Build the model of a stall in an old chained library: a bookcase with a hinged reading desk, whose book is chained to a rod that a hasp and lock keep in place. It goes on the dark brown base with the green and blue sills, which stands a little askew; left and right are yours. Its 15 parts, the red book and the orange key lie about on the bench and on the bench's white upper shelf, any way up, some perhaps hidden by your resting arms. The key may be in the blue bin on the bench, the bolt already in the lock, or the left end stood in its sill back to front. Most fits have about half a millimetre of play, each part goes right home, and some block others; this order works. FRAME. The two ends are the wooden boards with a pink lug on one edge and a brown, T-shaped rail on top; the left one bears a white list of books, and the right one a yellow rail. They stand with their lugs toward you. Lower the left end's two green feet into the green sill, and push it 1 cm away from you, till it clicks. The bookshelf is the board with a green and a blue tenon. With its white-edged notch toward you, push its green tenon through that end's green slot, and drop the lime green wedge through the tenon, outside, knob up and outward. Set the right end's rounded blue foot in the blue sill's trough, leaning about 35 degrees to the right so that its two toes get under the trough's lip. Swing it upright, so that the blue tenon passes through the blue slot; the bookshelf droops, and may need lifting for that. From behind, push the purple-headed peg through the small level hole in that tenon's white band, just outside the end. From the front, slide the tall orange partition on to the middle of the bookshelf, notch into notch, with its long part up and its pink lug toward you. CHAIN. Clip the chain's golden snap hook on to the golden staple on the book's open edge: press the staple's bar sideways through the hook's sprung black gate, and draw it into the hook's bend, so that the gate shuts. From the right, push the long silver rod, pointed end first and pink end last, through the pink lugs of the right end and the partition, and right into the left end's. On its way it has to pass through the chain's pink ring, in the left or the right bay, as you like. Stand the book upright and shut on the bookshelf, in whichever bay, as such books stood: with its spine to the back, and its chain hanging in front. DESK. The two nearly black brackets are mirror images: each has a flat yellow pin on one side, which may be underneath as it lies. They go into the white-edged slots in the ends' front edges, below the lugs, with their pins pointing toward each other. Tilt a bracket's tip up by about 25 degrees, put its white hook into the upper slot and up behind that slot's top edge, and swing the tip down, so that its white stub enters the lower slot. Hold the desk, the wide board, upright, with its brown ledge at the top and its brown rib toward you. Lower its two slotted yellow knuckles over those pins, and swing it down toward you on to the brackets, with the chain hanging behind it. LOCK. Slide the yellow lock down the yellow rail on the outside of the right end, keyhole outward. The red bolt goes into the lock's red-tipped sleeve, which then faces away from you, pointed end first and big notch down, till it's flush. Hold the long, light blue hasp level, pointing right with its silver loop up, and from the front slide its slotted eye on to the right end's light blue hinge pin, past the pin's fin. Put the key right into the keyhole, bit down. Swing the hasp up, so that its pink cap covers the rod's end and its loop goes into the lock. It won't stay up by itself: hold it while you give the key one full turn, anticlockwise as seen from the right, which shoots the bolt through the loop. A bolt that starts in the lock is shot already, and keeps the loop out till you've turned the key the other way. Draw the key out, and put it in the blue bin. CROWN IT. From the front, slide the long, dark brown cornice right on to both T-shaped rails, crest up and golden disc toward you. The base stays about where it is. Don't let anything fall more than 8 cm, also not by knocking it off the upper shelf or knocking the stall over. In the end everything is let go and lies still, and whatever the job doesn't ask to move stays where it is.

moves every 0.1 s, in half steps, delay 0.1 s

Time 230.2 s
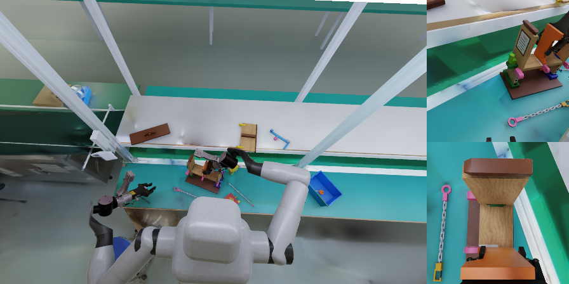C561 R489764355454587519537500593056e589685311 L412761325558562552575482437028e392720213

R493504485
R493504485
R493504485
R493504485
R492504483
R495504486
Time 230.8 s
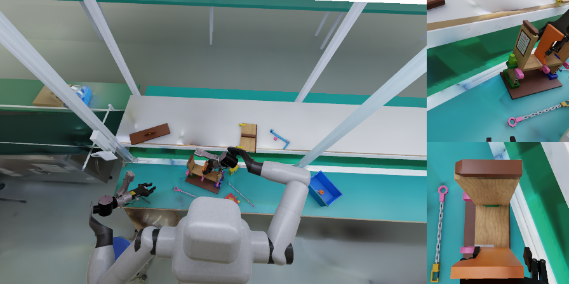C561 R489764356454587519538500593066e589685311 L412761325558562552575482437028e392720213

R497504490
R497502494
R498502496
hold
hold
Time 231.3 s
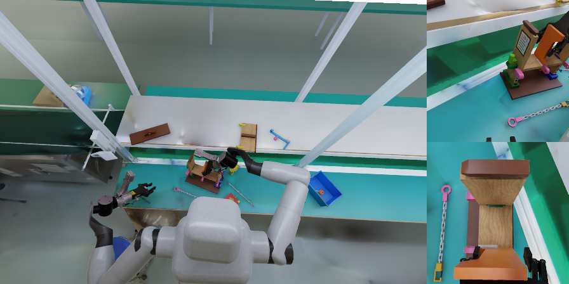C561 R488764355453587517537501593066e589685311 L412761325558562552575482437028e392720213

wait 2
R506490497
R512480495
R516472499
R516470499
R514470499
R514470499
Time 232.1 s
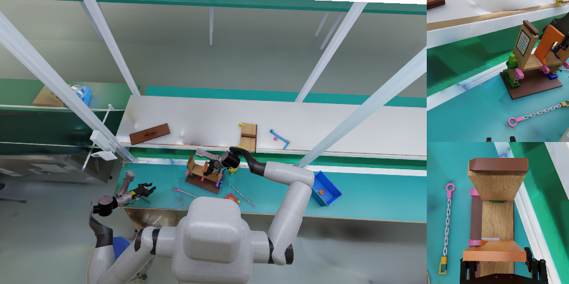C561 R491760353453587517537502593066e592683310 L412761325558562552575482437028e392720213

R510480501
R510480501
R514476499
R514470501
R514470499e513470489
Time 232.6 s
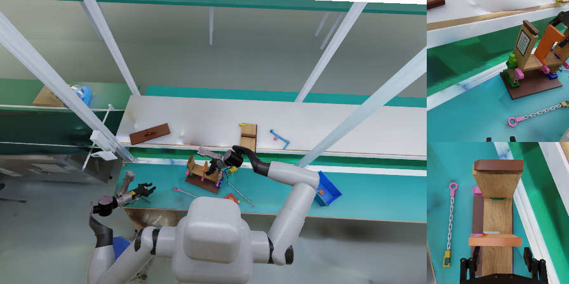C561 R494754352453587517537502593066e595680308 L412761325558562552575482437028e392720213

R514470499e513468487
R518472500
R512484501
R512484499
R514478497
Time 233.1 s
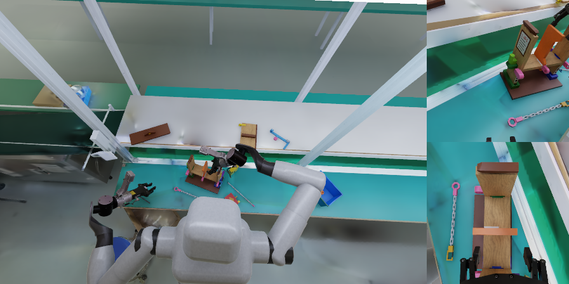C561 R497749351453587517537502593066e597675305 L412761325558562552575482437028e392720213

R516470499
R514470499e511470485
R514470501e511468485
R518472500
R512484501
